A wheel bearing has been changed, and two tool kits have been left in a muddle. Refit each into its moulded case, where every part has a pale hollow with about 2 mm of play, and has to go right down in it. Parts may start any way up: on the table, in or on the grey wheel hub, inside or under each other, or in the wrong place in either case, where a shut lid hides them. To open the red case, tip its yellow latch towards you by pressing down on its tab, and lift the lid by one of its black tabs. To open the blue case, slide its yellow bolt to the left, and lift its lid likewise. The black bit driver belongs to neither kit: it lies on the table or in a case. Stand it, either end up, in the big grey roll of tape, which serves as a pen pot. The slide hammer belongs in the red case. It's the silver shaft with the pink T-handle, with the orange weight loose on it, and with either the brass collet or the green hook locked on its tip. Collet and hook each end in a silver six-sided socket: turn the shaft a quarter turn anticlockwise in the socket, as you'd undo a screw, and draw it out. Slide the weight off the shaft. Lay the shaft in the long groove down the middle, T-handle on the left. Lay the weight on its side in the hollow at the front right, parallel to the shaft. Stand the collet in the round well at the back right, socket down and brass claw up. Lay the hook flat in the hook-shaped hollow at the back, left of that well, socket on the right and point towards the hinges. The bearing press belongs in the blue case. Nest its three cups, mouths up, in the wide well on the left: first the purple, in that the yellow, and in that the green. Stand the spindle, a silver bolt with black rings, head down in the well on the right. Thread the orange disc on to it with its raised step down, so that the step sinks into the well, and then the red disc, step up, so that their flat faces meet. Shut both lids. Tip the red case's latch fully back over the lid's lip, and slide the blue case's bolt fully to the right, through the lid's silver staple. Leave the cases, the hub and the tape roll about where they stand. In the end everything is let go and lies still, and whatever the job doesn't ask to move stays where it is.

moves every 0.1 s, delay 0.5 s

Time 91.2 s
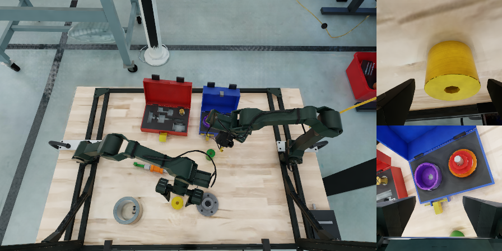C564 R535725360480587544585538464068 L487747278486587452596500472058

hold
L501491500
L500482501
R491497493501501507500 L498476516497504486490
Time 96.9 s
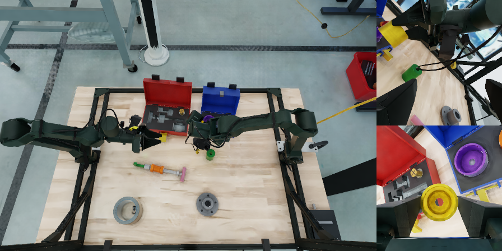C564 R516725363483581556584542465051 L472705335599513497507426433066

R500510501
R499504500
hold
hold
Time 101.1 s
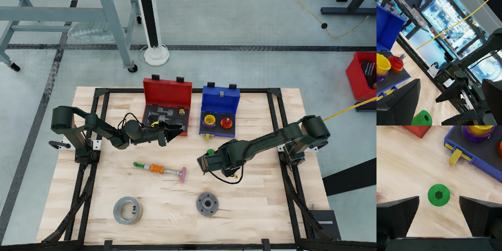C564 R526733331476587544587500549058 L493709348598495519509425435060

R497519504
R497519504
R498518504
R498516503
R499509502500499500460
R499504500500499500460
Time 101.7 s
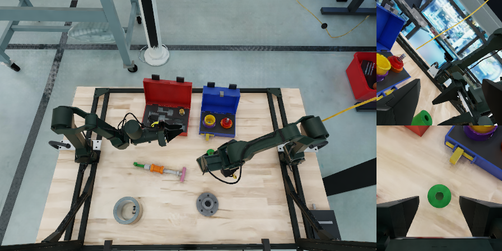C564 R525737332476587544587500549058 L493709348598495519509425435060

R500501500500500500460
R500500500500500500461
R500500500500500500461
R500500500500500500461
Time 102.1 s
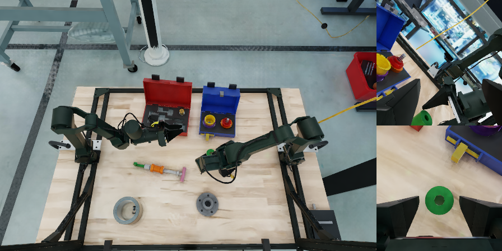C564 R524743333475587544587500550042 L493709348598495519509425435060

hold
hold
hold
R500492500 L513500502
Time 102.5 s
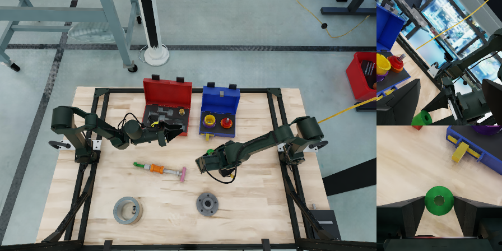C564 R524743333475587543587500550040 L494709348598495519509425435060

R501483500 L526499505
R500479504498509513490 L529497506
R498480508495517527490 L525497505
R497482510491523537490 L514499502
R497481511489524540490 L505499501
R498482512487525541490
R498481512485524541490
R499481512483522541490
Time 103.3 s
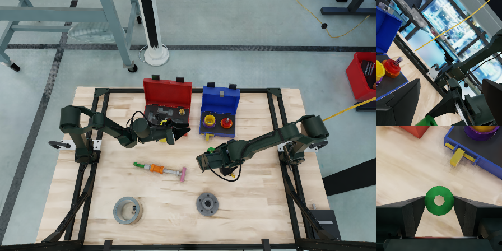C564 R524736334466583544590516540040 L503708350598495520510425435060

R499482511482521541490
R499482511480519542490
R500482511479518543490
R500481512477516543490
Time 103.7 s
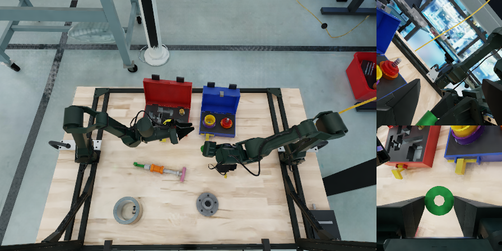C564 R522729339437561549569572499040 L504708350598496520510425435060

R500482512477515543490
R500482511476512543490
R500482511476511543490
R500486510480508535490
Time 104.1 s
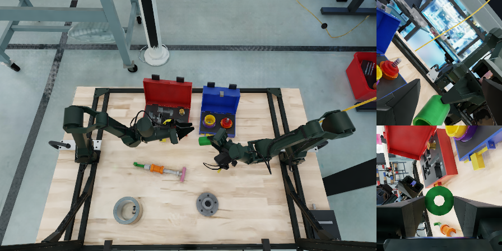C564 R521722343424537554521592467040 L504708350598496520510425435060

R500490508485505527490
R501496503493502513490
R501498501498501504490
hold
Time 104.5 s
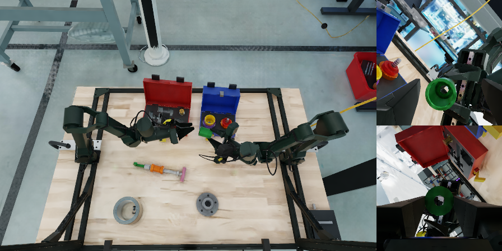C564 R521715347422510561462570440040 L504708350598496520510425435060

hold
hold
hold
L507500501
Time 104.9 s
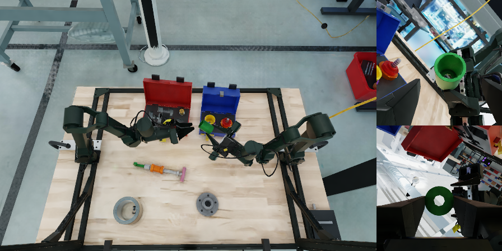C564 R521712349424500565444551434040 L504708350598495520510425435060

L515499503
L519499503
L520498503
L518499503
L516499503
L509499502500499500460
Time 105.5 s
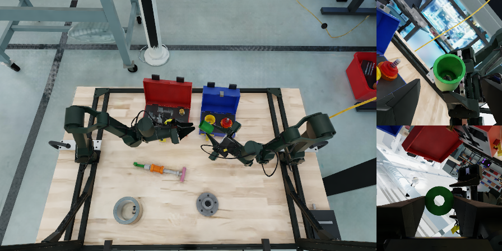C564 R521712349424500565444551434040 L507708351598495520510425435059

L504499501500499500460
L500500500501500500460
L500500500501500500461
L500501500500500500461
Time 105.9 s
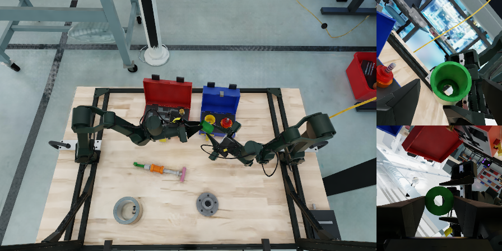C564 R521712349424500565444551434040 L515708352598496520510425435053

L500501501500500500461
hold
hold
hold
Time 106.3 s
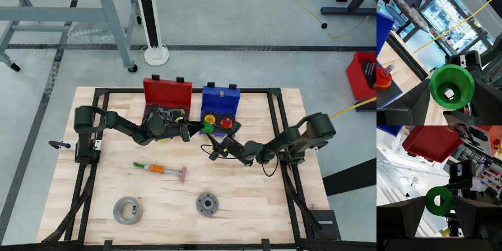C564 R521712349424500565444551434040 L515708352598495520510425435040

R500500499500500500517
R500501500500500500517
R500500500500500500515
hold
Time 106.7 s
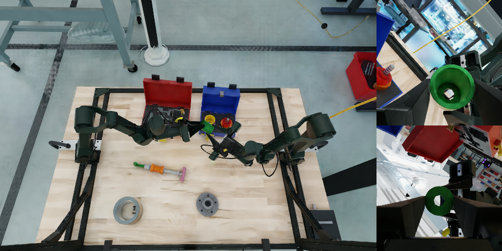C564 R521712349424500565444551435040 L515708352598495520510425435040

R510501491 L495502501502499504490
R520501483 L490504503504498508490
R536502481496494492500 L500511514512497520490
R546501483492488484500 L513516524517496529490
R543505489490488480500 L519516528520498534490
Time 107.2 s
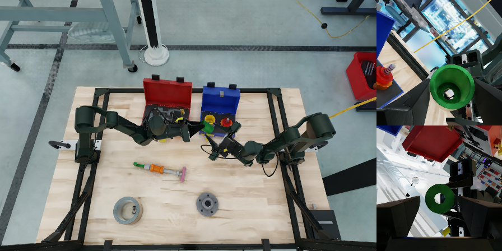C564 R521712349424500565444551434055 L515708352598496520510425434040

R534505494490491481500 L518517528519500535490
R518501498494495490500 L519516528518503535490
R506501499498498497500 L518518528517505536490
L516515525514507532490
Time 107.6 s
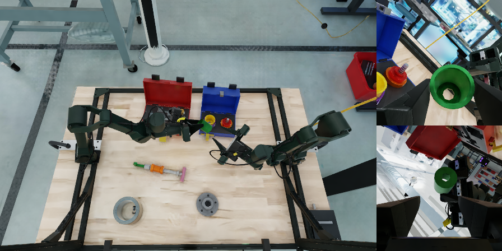C564 R533712343420511559454552428055 L515713357596517524529440425040

L514515522511508529490
L509516513506505517490
L504515505502502506490
L501511502
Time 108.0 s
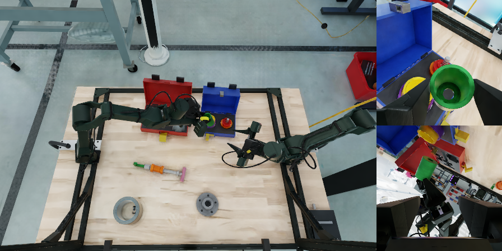C564 R542712341418528550469552420055 L523720369576558529545484412040

L500503501
hold
hold
hold
